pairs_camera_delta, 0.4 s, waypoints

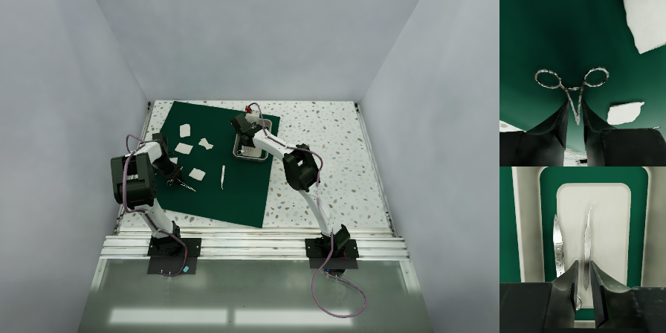R 2 -124 1138, 10 -23 97, 99 12 -7, 15. L -314 69 1047, 2 49 87, 51 -75 42, 16. Camera 962, 0 -49 -87

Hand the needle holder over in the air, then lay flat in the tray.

R: position x=+2 y=-15 z=-37 rotation rx=-6.6 ry=-4.3 rz=+2.1 grip=-1 | L: position x=+7 y=-20 z=-43 rotation rx=+8.8 ry=+0.0 rz=+8.4 grip=-16
